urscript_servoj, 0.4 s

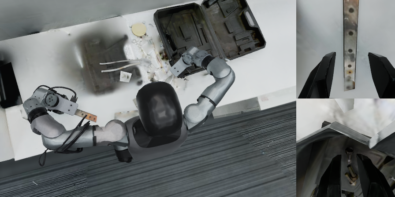R joints -93 -69 112 13 9 -10 50, 271 -242 31, -1 -1 -100, 87 50 -2, 18. L joints -96 103 -116 23 -9 -57 -59, 163 325 82, -13 -18 -98, -84 54 1, 42. Camera 0 133 1023, 14 -17 -97, -20 -97 14
servoj([-1.6158, -1.2128, 1.9485, 0.2188, 0.1546, -0.1831, 0.8684]) # right
rq_move(200) # right
servoj([-1.6674, 1.7953, -2.0286, 0.4036, -0.1534, -0.9993, -1.0370]) # left
rq_move(124) # left

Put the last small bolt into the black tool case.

servoj([-1.6521, -1.2470, 1.9423, 0.1857, 0.1647, -0.1768, 0.9074]) # right
rq_move(199) # right
rq_move(123) # left
